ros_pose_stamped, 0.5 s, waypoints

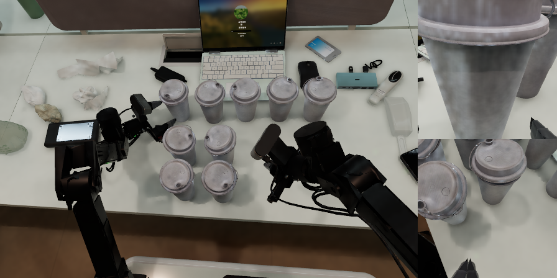R 281 -52 219, 33 60 -73, 87 -49 -1, 0. L 523 263 62, 62 -77 -17, -77 -64 5, 87. Camera -14 -17 930, 45 14 -88, 8 -99 -11
right_pose: {position: {x: 0.2815, y: -0.0523, z: 0.2194}, orientation: {x: -0.804, y: -0.467, z: -0.316, w: 0.189}}
right_gripper: {position: 0.0000}
left_pose: {position: {x: 0.5229, y: 0.2625, z: 0.0618}, orientation: {x: 0.698, y: -0.312, z: 0.576, w: 0.291}}
left_gripper: {position: 0.0872}

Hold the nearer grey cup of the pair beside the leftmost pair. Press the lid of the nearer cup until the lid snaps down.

right_pose: {position: {x: 0.2814, y: -0.0523, z: 0.2192}, orientation: {x: -0.804, y: -0.467, z: -0.316, w: 0.189}}
left_pose: {position: {x: 0.4740, y: 0.2719, z: 0.1654}, orientation: {x: 0.709, y: -0.299, z: 0.581, w: 0.266}}
left_gripper: {position: 0.0878}
